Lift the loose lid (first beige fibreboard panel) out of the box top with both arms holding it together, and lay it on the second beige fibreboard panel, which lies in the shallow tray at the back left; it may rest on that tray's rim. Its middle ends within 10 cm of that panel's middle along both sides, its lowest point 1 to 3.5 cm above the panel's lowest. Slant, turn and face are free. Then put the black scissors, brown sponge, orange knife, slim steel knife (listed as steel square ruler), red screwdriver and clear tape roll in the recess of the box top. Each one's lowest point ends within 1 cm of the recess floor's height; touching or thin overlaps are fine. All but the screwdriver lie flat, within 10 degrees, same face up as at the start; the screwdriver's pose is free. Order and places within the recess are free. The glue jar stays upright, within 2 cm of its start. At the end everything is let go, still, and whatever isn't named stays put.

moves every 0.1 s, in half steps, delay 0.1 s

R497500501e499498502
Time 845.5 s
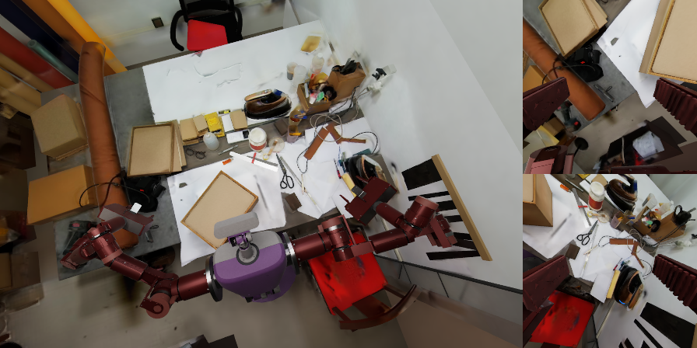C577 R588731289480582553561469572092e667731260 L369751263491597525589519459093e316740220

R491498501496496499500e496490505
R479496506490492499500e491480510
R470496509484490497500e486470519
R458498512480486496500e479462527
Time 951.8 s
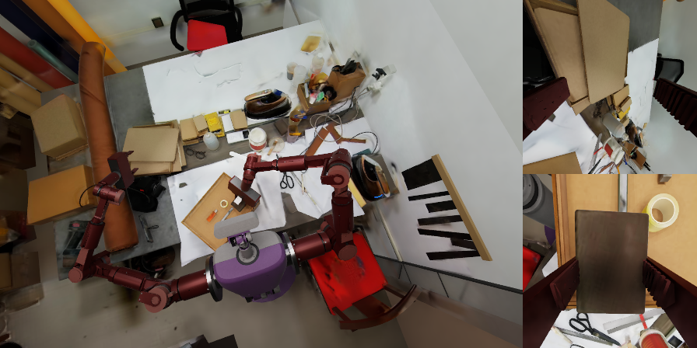C577 R471804281481595476421500561057e565689303 L328792334497576565501435576092e309762201

R500526500e502528528
R501516498e506528527
R501510498
R500510500
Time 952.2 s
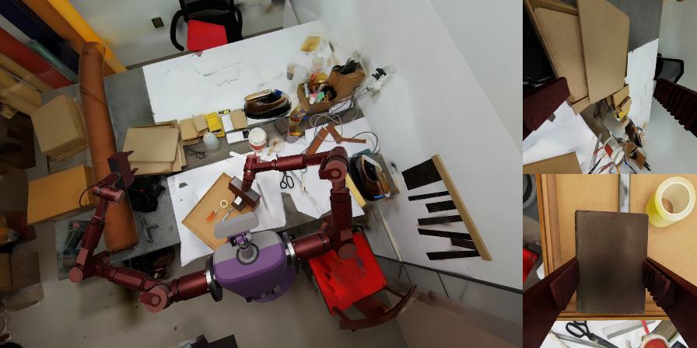C577 R470808281481595476421500561057e564693307 L328792334497576565501435576092e309762201

R500508500
R500506500
R500504500500502500518
R500502500500502500518e504508508
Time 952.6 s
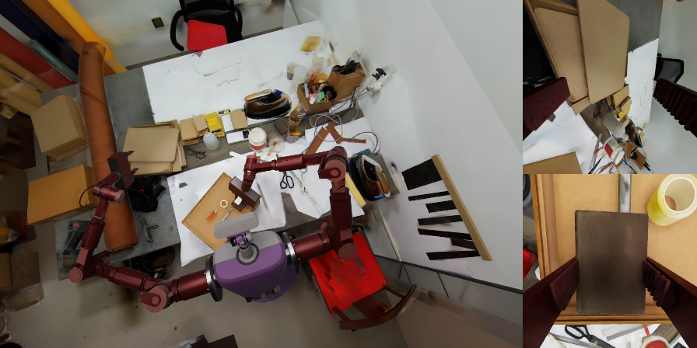C577 R470809281481595476421500561063e564694307 L328792334497576565501435576092e309762201

R500500500500500500506e504508508
hold
hold
hold
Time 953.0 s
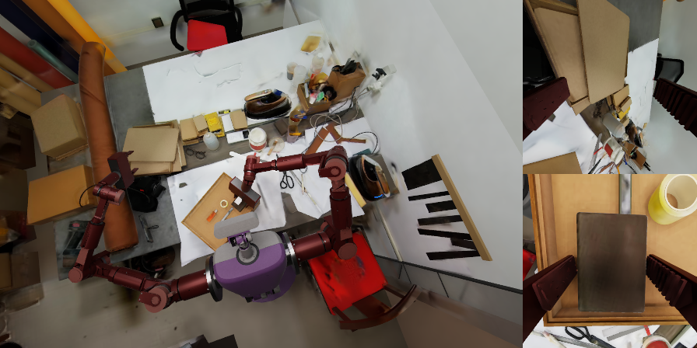C577 R471810281481595476421500561075e564694308 L328792334497576565501435576092e309762201

R500488500
R500476500
R500472500
R500472500
R500482500
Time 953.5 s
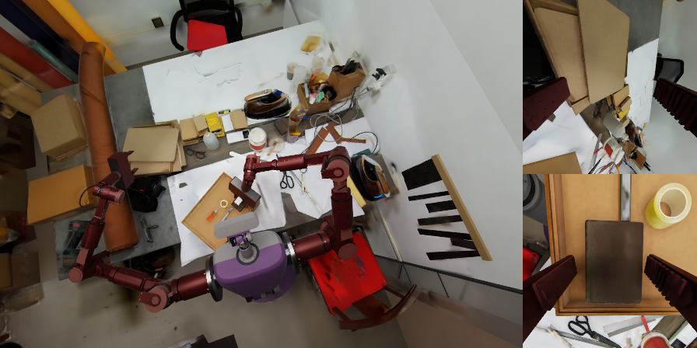C577 R471806281481595476421500561075e566693307 L328792334497576565501435576092e309762201

R500482500500500500495
R499476502500500500495e513504504
R499482502502500501491e510506507
R498494499500500500491
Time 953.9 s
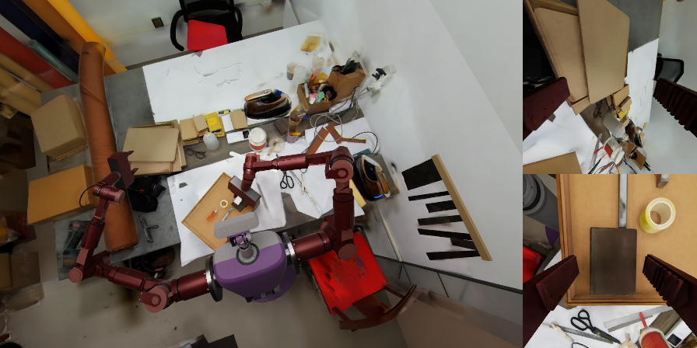C577 R471801281481595476421500561069e567692307 L328792334497576565501435576092e309762201

R500500500500500500491
R500502500500500500491
R500500500500500500491
R500500500500500500491
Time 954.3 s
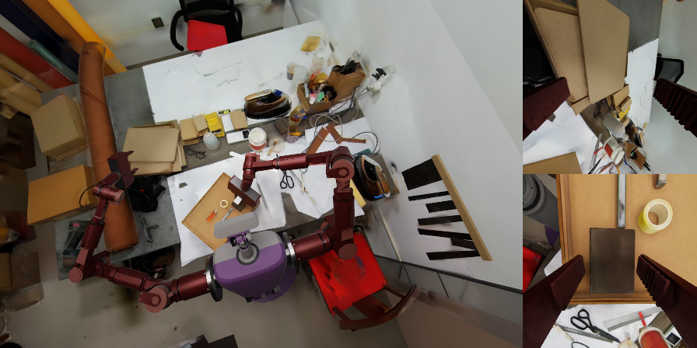C577 R471801281481595476421500561055e568693307 L328792334497576565501435576092e309762201

R500500500500500500491
R500500500500500500491
R500500500500500500491
R500500500500500500491
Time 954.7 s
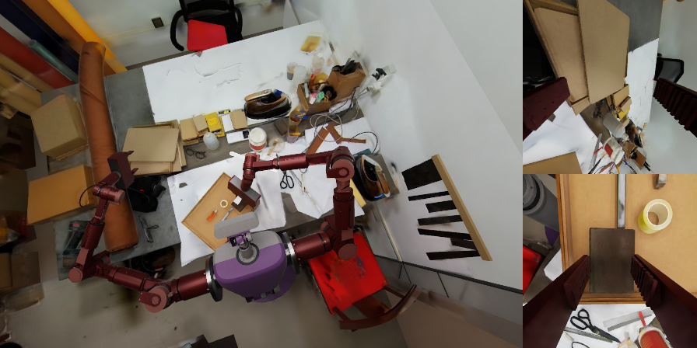C577 R471801281481595476421500561042e568693307 L328792334497576565501435576092e309762201

R500500500500500500491
R500500500500500500491
R500500500500500500495
hold
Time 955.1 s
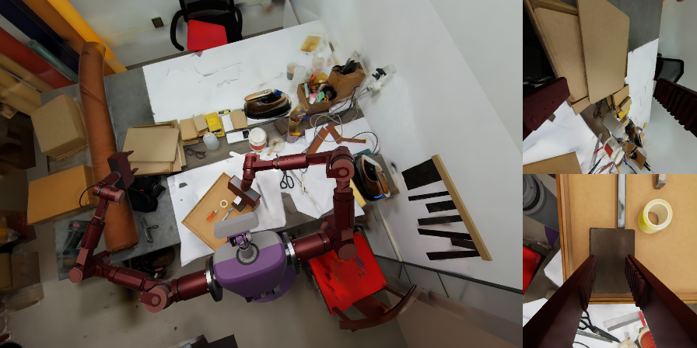C577 R471801281481595476421500561030e569693307 L328792334497576565501435576092e309762201

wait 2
R522500524501508496500e517496499
R583498583505530485500e563484493
R664494640507558473500e618472478
R732488655503580465500e661472463
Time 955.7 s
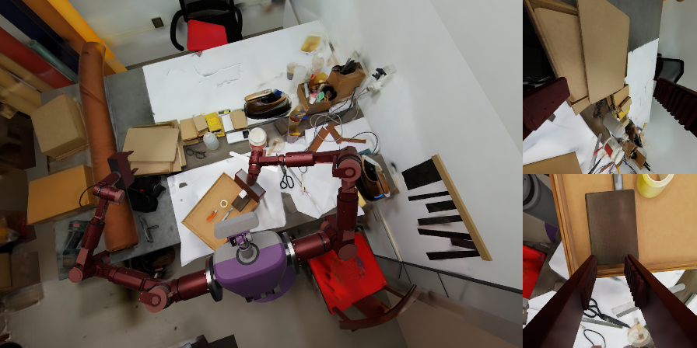C577 R483801293485597481433505574029e578691305 L328792334497576565501435576092e309762201

R775486633497592463500e685482445
R780488584492592466500e685498432
R752496533488584473500e665514428
R692504497485566481500e629522438
